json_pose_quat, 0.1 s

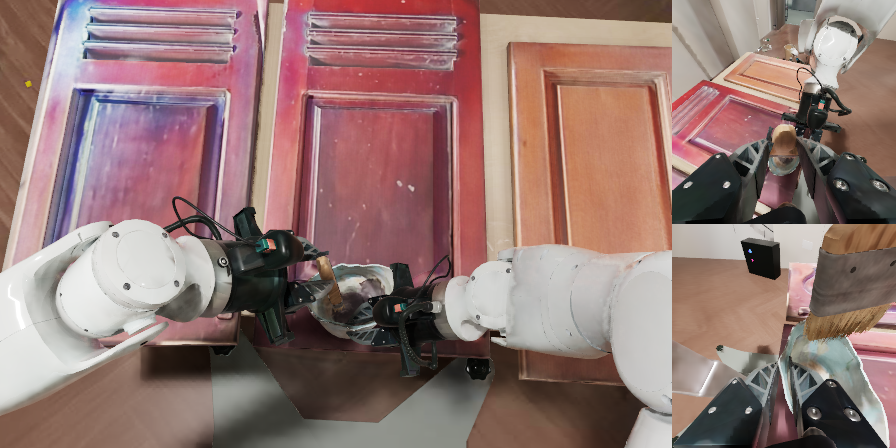R 295 8 126, -14 70 -71, 98 18 -1, 8. L 329 64 306, 26 -64 -72, -91 -41 4, 27. Camera 176 27 1001, 29 3 -96, 11 -99 0
{"right": {"position": [0.295, 0.008, 0.126], "rotation": [0.298, -0.593, -0.708, -0.242], "gripper": 0.008}, "left": {"position": [0.329, 0.064, 0.306], "rotation": [0.216, 0.783, -0.496, 0.306], "gripper": 0.027}}

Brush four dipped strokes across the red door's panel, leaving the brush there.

{"right": {"rotation": [0.298, -0.592, -0.708, -0.243], "gripper": 0.004}, "left": {"position": [0.373, 0.082, 0.329], "rotation": [0.214, 0.793, -0.460, 0.339], "gripper": 0.000}}
